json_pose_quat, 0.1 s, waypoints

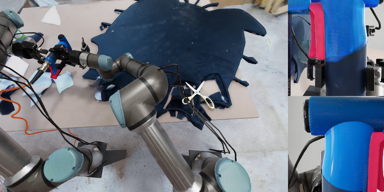R 516 523 229, 17 99 1, -9 3 -100, 49. L 486 533 233, -15 -97 -17, 6 -18 98, 73. Camera 70 -23 741, 39 7 -92, 7 -100 -5
{"right": {"position": [0.516, 0.523, 0.229], "rotation": [0.711, -0.697, 0.091, -0.026], "gripper": 0.049}, "left": {"position": [0.486, 0.533, 0.233], "rotation": [0.640, 0.764, -0.025, -0.080], "gripper": 0.073}}

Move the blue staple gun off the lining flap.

{"right": {"position": [0.516, 0.522, 0.229], "rotation": [0.710, -0.698, 0.092, -0.027], "gripper": 0.009}, "left": {"position": [0.486, 0.527, 0.233], "rotation": [0.642, 0.763, -0.025, -0.075], "gripper": 0.072}}
